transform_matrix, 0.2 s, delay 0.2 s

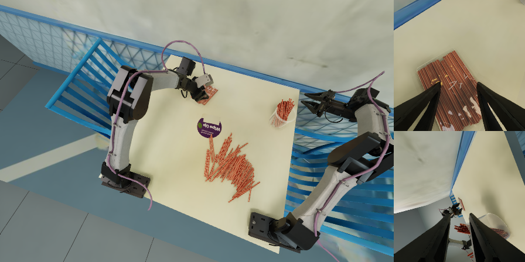R 573 -356 109, 42 83 -36, -40 -19 -90, 32. L 526 116 28, 37 -58 -73, -82 -58 4, 60. Camera 40 12 699, 36 11 -93, 29 -96 0
right matrix: 0.817 -0.399 0.416 0.573 -0.518 -0.192 0.834 -0.356 -0.253 -0.897 -0.363 0.109; gripper: 0.032
left matrix: 0.444 -0.817 0.368 0.526 -0.578 -0.575 -0.579 0.116 0.684 0.044 -0.728 0.028; gripper: 0.060

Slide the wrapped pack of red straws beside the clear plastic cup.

right matrix: 0.818 -0.397 0.416 0.573 -0.518 -0.192 0.834 -0.356 -0.251 -0.897 -0.363 0.109
left matrix: 0.423 -0.828 0.369 0.538 -0.579 -0.560 -0.593 0.118 0.697 0.038 -0.716 0.028; gripper: 0.061
